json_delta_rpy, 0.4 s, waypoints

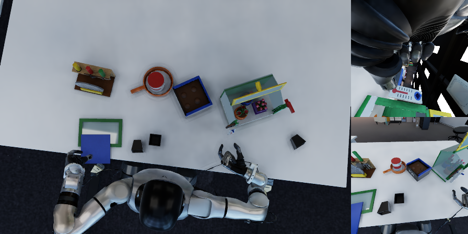R 219 -207 62, 95 29 7, 29 -96 3, 39, tips -14 -71 135, -14 -123 132, 0 -81 80, 14 -82 76, 29 -85 72. L 81 306 60, 46 -49 -74, 10 86 -50, 44, tips -9 64 136, -12 121 133, -1 80 80, 14 84 74, 31 84 74. Camera 85 -33 1461, 14 3 -99, 20 -98 0

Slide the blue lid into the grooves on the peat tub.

{"right": {"position": {"x": 0.2, "y": 0.0, "z": 0.3}, "grip": 0.44, "thumb": {"thumb_x": 0.3, "thumb_y": -0.8, "thumb_z": -0.2}, "index": {"index_x": 0.2, "index_y": 0.6, "index_z": -0.1}}, "left": {"position": {"x": -53.6, "y": -9.6, "z": -21.5}, "rotation": {"roll": -23.4, "pitch": -3.5, "yaw": 20.0}, "grip": 0.44, "thumb": {"thumb_x": 0.1, "thumb_y": 0.3, "thumb_z": -0.1}, "index": {"index_x": 0.6, "index_y": -2.2, "index_z": -0.2}, "ring": {"ring_x": 0.0, "ring_y": 0.0, "ring_z": 0.1}}}
